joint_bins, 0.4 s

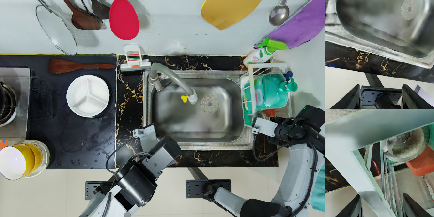R joints -37 100 83 -62 8 -113, 274 -468 140, 6 -23 -97, 96 -24 12, 40. L joints -46 87 93 -75 7 -73, 213 -23 250, 15 -33 -93, 40 -85 36, 42. Camera 301 0 873, 8 -2 -100, -1 -100 2

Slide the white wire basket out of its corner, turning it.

125 134 114 148 127 125 103 128 128 128 128 128 128 108
